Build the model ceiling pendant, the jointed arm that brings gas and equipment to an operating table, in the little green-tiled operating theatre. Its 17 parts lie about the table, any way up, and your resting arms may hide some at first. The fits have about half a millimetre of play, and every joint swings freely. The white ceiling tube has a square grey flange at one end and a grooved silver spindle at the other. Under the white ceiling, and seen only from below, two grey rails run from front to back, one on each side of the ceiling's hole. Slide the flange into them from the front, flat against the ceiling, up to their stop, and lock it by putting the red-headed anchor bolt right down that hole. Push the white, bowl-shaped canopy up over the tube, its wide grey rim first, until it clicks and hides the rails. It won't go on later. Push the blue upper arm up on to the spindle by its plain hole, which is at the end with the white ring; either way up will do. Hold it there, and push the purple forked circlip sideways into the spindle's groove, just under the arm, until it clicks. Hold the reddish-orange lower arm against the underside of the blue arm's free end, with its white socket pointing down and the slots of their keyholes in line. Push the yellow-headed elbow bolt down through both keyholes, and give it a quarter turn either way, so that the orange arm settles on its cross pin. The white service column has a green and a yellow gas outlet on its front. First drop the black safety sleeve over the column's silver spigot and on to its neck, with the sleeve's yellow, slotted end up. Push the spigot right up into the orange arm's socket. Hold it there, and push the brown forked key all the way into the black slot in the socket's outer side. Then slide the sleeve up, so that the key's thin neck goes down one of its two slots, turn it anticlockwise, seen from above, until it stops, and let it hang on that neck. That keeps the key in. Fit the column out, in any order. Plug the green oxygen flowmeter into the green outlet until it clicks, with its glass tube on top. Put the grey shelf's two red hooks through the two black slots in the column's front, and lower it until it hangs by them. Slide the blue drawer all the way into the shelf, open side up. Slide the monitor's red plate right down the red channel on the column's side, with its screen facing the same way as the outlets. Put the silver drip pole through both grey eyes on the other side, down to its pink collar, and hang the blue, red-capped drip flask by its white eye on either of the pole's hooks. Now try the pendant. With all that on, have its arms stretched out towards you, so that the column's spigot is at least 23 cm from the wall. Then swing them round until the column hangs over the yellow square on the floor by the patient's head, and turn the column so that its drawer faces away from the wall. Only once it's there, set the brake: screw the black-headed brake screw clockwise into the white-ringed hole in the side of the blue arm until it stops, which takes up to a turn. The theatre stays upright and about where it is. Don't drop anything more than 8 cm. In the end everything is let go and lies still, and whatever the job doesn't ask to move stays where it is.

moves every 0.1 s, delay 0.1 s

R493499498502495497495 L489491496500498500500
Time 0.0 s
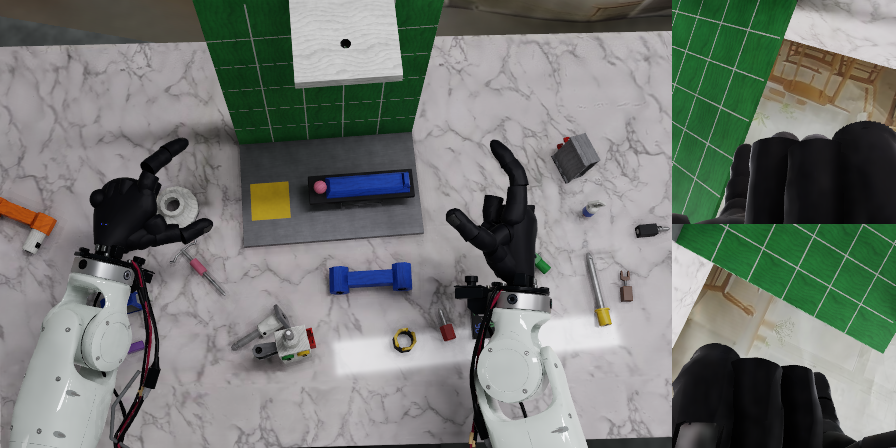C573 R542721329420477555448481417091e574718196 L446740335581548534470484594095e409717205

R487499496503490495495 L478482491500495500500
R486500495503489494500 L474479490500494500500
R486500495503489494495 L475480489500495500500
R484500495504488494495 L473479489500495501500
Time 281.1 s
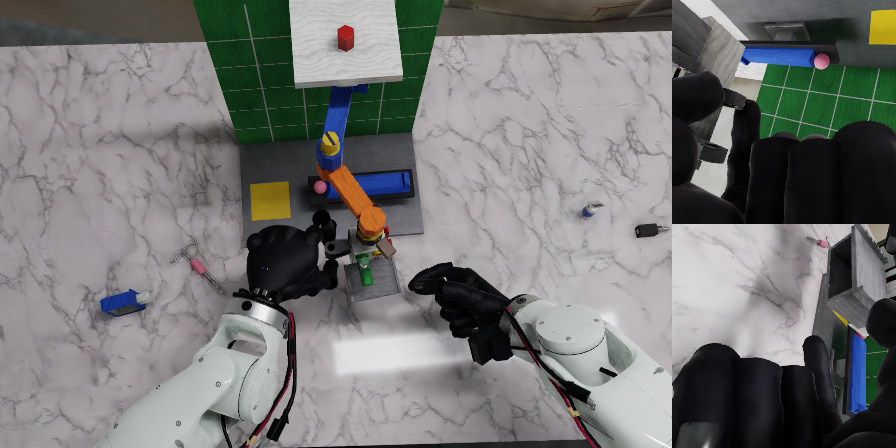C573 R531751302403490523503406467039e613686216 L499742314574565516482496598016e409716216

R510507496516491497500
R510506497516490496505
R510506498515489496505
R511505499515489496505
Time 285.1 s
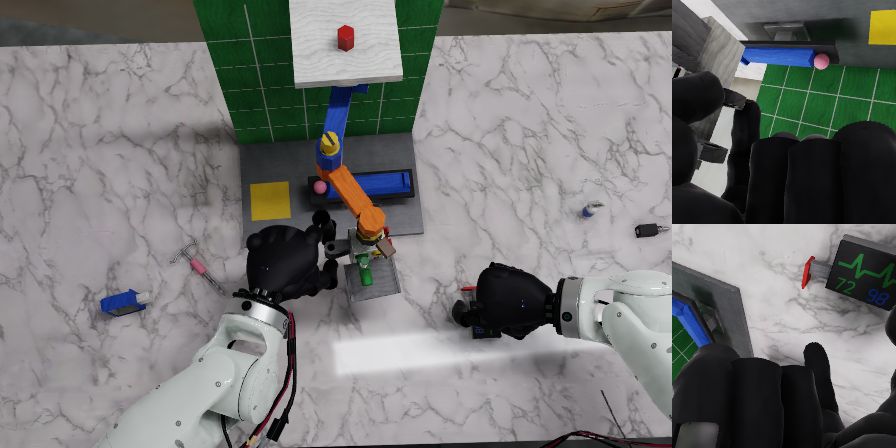C573 R557764297492599493590504458053e615680224 L499742314574565516482496598016e409716216

hold
hold
R502502501505493498500
R503503500510486496500
R503503500510484496500
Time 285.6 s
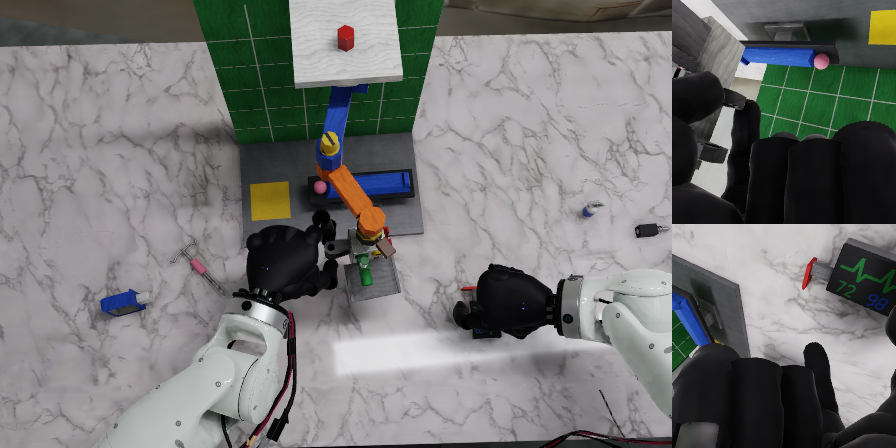C573 R558765297495600500594504467053e615680225 L499742314574565516482496598016e409716216

R503502500509484497500
R503502501509484497500
R503503500509483496500
R502503500509483496500
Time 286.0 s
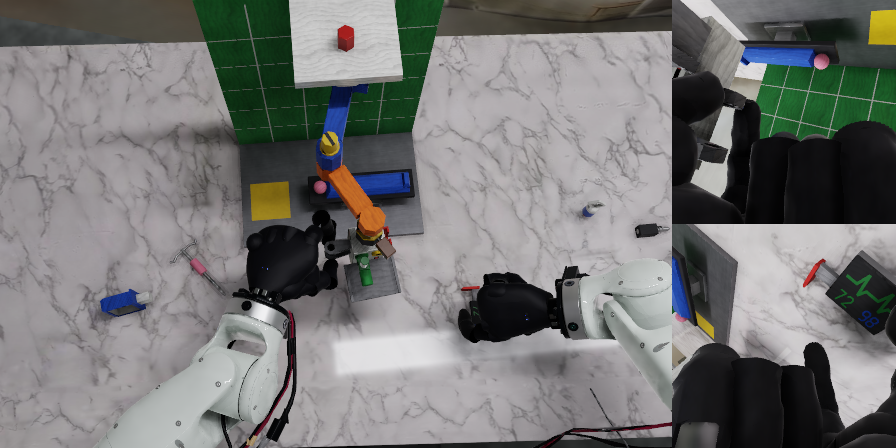C573 R559766297499599512600502492053e614680227 L499742314574565516482496598016e409716216

R501502501508483497500
R500501501505490498500
hold
hold
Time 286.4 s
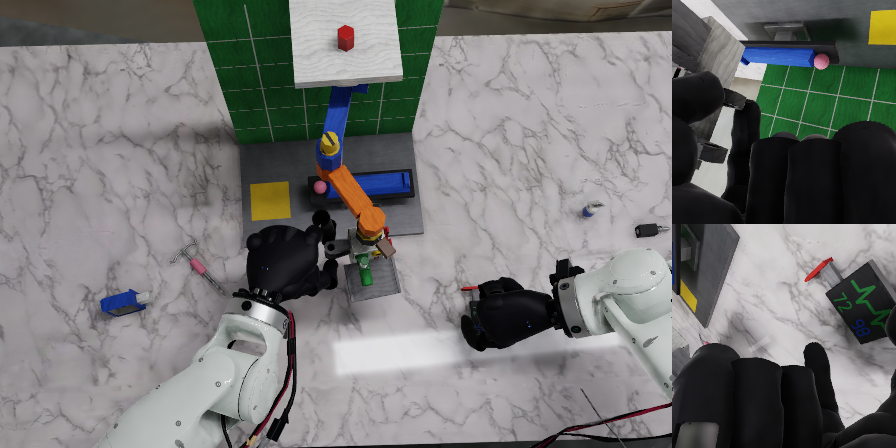C573 R559767297499598520600499507053e612682230 L499742314574565516482496598016e409716216

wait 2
R501511502499501501500
R501522504499501502500
R501525504498501502500
R502521504
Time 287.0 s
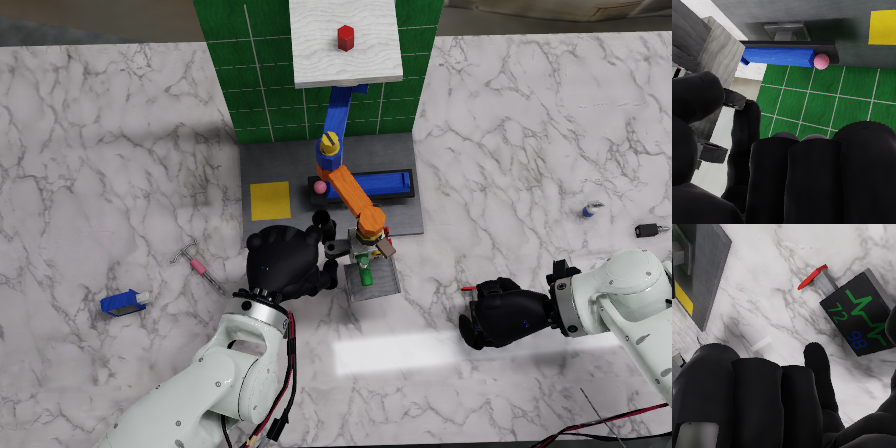C573 R559773298497598518600501506053e610685232 L499742314574565516482496598016e409716216

R502515504499500501500
R501511502
R500508502499501501493
R500506501499501501493
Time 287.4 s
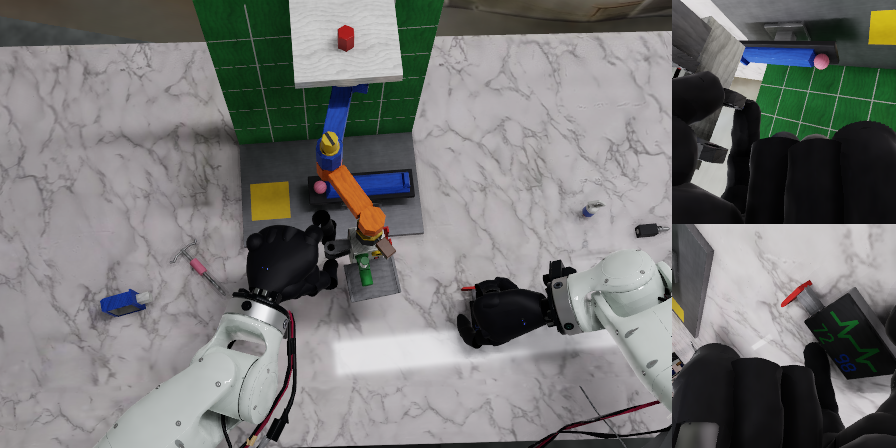C573 R559777299496598517600503506053e607688234 L499742314574565516482496598016e409716216

R500505500500500500460
R499504500500500499460
R499502499500500500463
R500502499500500500463
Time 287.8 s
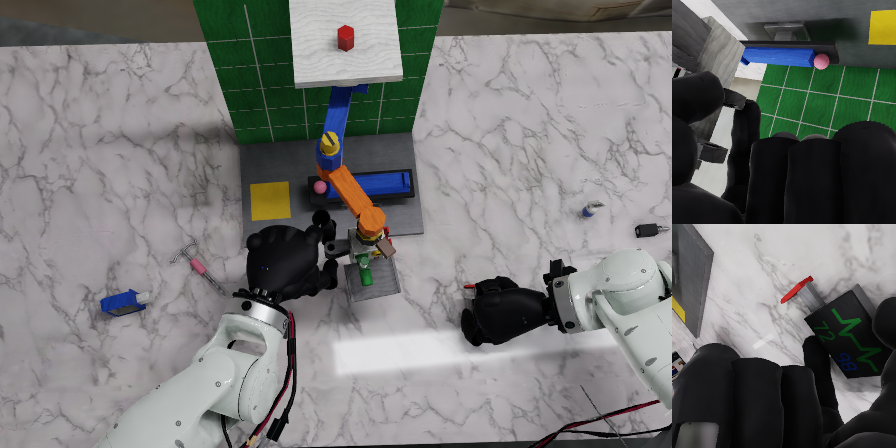C573 R560778299496598517600503506042e607688234 L499742314574565516482496598016e409716216

R500503498500500500463
R500493498
R500482498
R499475500
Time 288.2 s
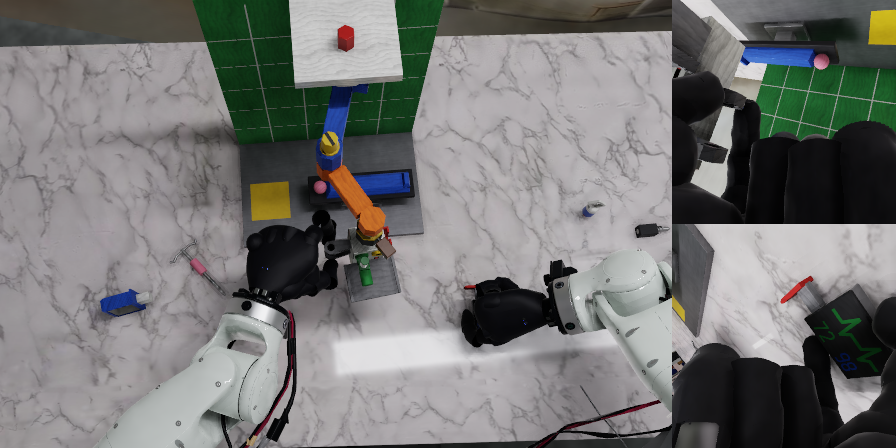C573 R560775298496598517600503507042e608687234 L499742314574565516482496598016e409716216

R498474502
R499484502e507488499
R499493501e503493501
hold
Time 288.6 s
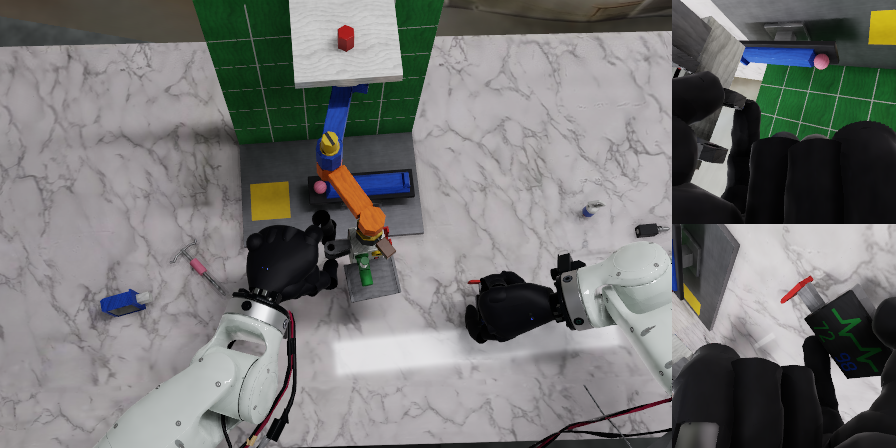C573 R560768299496598518600503506042e611683232 L499742314574565516482496598016e409716216

hold
hold
hold
R502500502496507502490
R504499503492514505490
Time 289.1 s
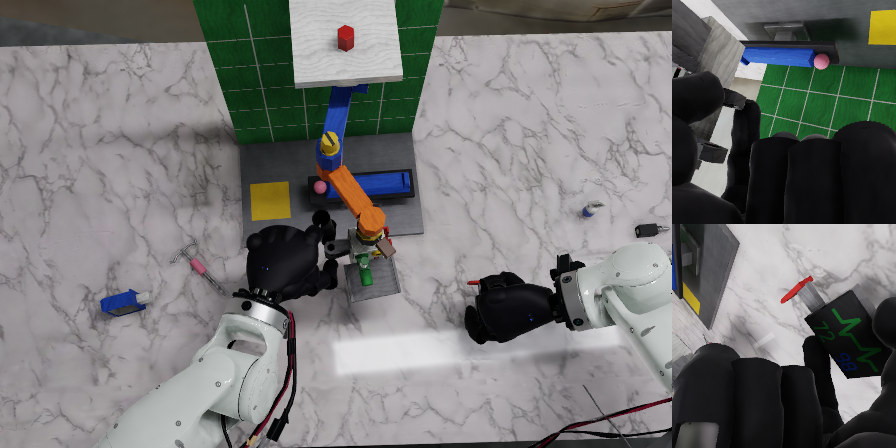C573 R559768299495599516600505503042e611683232 L499742314574565516482496598016e409716216

R507500503491517506490
R508499503491517506490
R507499503491517506490
R507498503491516506490
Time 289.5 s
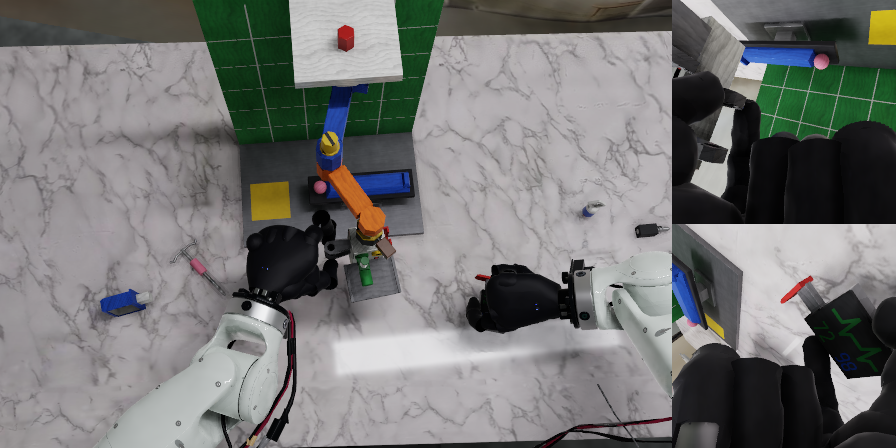C573 R561767301488599505597513478042e612683230 L499742314574565516482496598016e409716216

R507497502490516506490
R507496503491517505490
R506496503491517506490
R504496501491516507490
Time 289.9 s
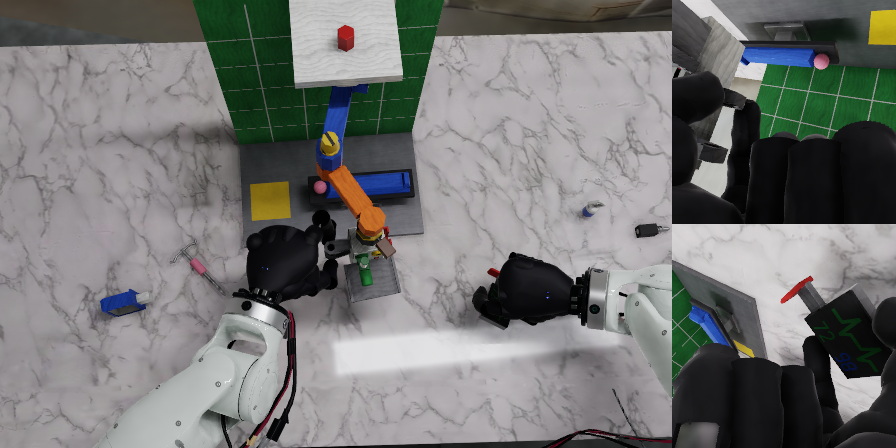C573 R563765302479598495587516453042e613683227 L499742314574565516482496598016e409716216

R504496502491515507490
R504495502491515507490
R504495502491516507490
R504495501491515508490
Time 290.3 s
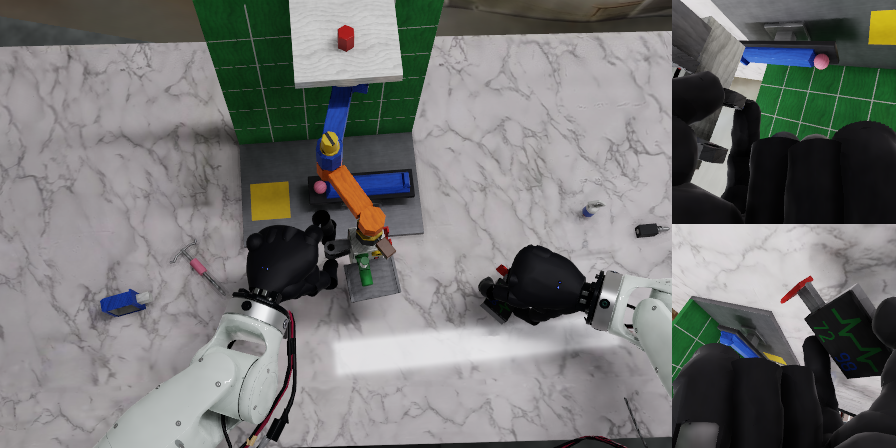C573 R565763304467594488571517432042e614682224 L499742314574565516482496598016e409716216

R503496500491514509490
R503496501492515509490
R503496501492514510490
R502496501492514510490
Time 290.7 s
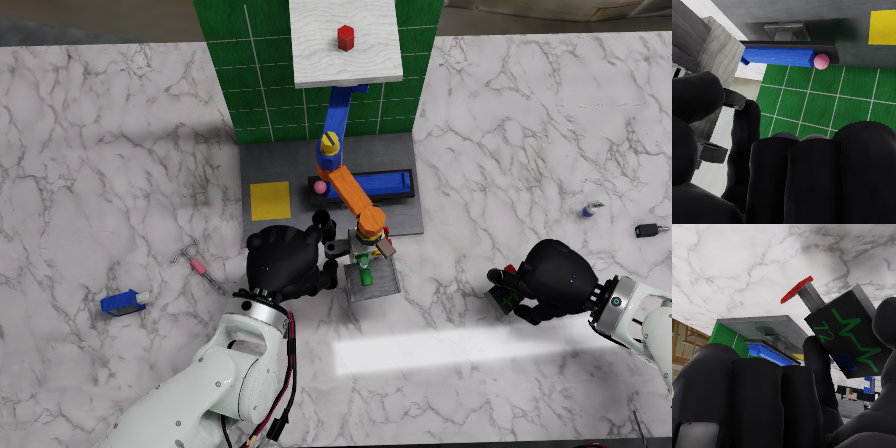C573 R566761304452586486553516417042e615681220 L499742314574565516482496598016e409716216

R502497501492514511490
R502498501492513511490
R502499501493513512490
R501499501493513513490
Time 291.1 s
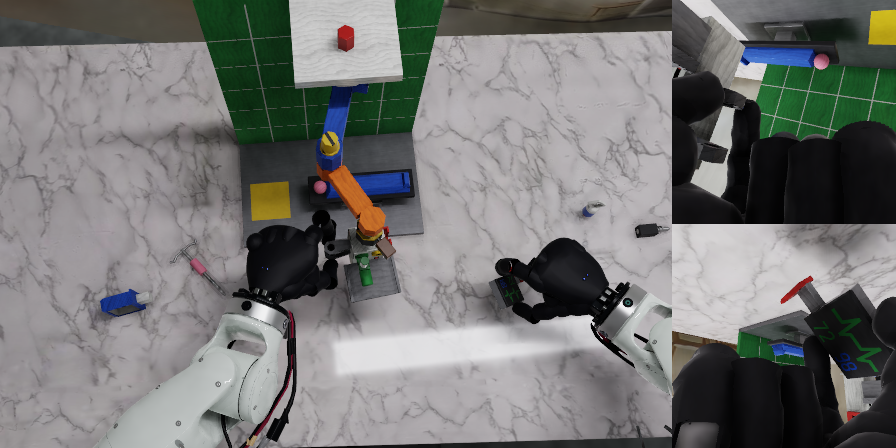C573 R567759306435575488533513406042e615681218 L499742314574565516482496598016e409716216

R501501500493513513490
R501501501493512513490
R500502501493512514490
R500502501493512514490
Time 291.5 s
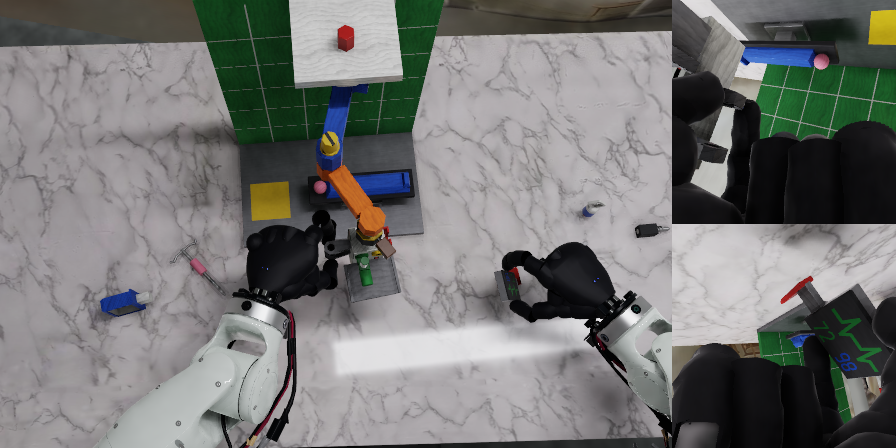C573 R567759306420560494513507401042e615683216 L499742314574565516482496598016e409716216

R499501500493511514490
R499499500493511515490
R498497500494510516490
R497495499494510516490
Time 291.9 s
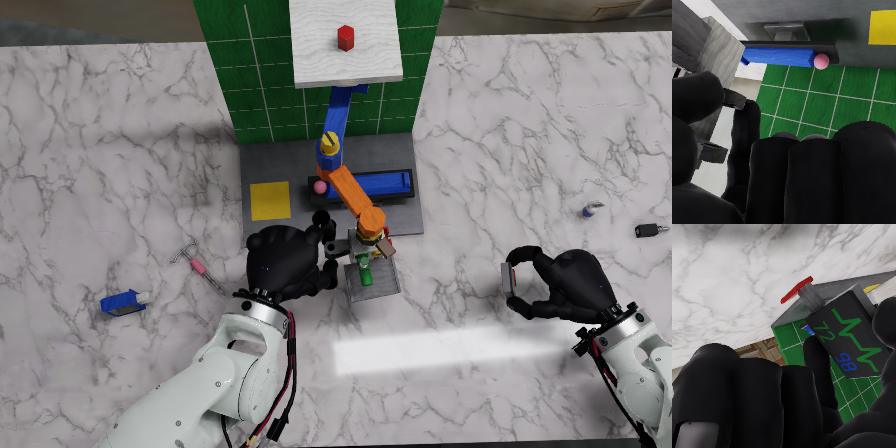C573 R567758307409541503496498400042e614685214 L499742314574565516482496598016e409716216

R498497499496506509490
R498500499
hold
hold
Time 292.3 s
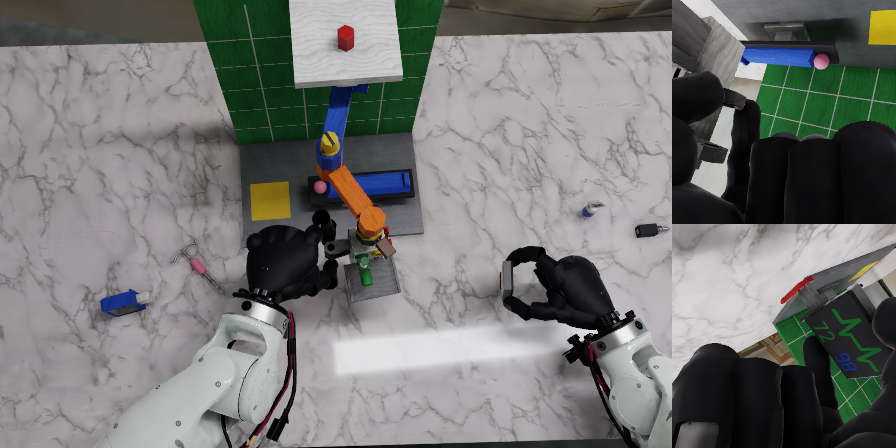C573 R566758307406534506491494401042e613686213 L499742314574565516482496598016e409716216

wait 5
R498495501498504506490
R496491502495508513490
R492489500493509516490
R490487500493509516490
R488485500494508516490
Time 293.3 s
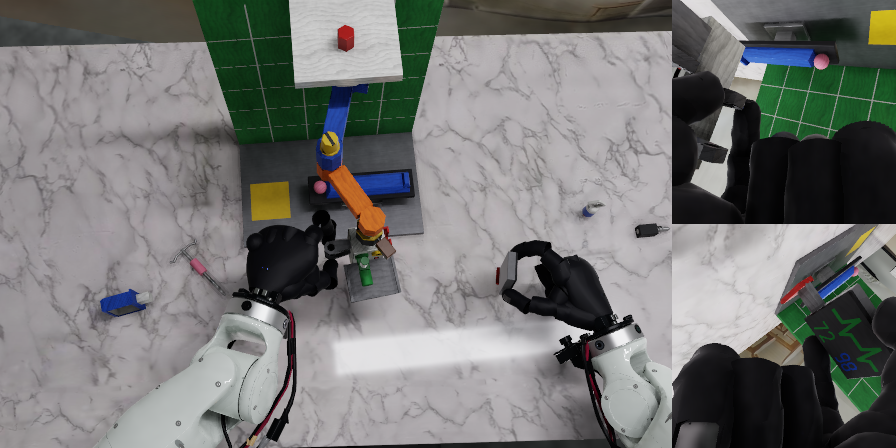C573 R565753308403515517480482404042e614686212 L499742314574565516482496598016e409716216

R487484501494508516490
R487483501493508516490
R485481502493507517490
R484480502493507517490
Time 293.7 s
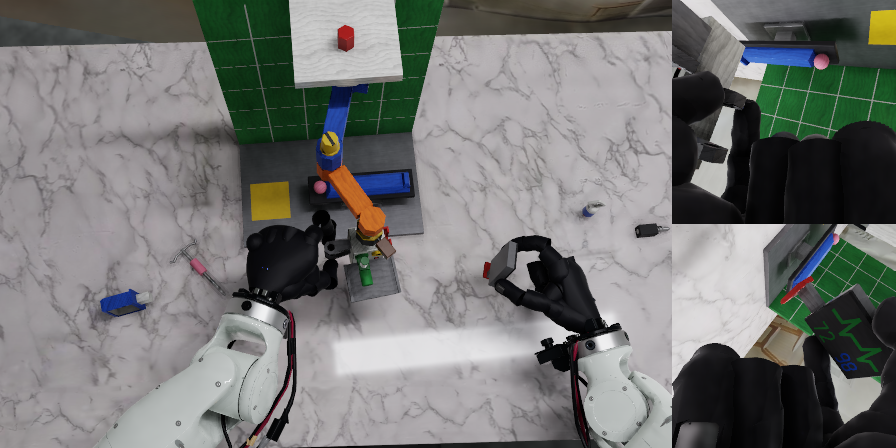C573 R560747309405494529474467409042e614684210 L499742314574565516482496598016e409716216

R483480502493507516490
R482479502492507516490
R482479503492507516490
R482478503492507516490
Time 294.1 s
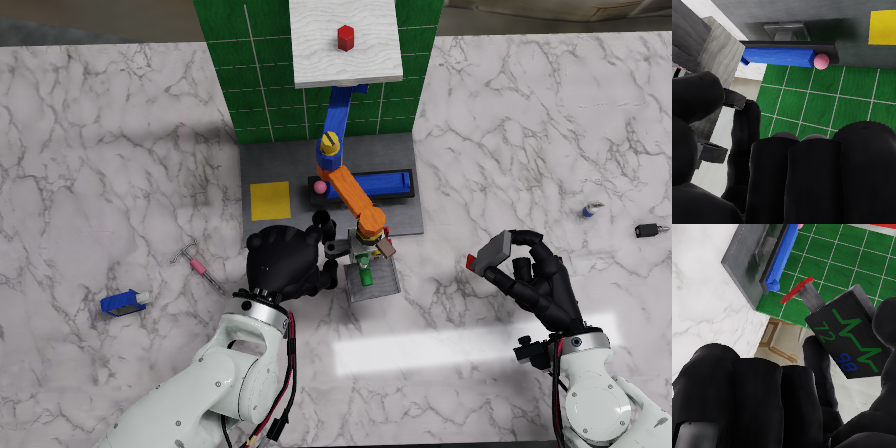C573 R554739311412477542474450417042e615683209 L499742314574565516482496598016e409716216

R482479503492507516490
R481479503491507515490
R480479503490507515490
R480479502490506515490
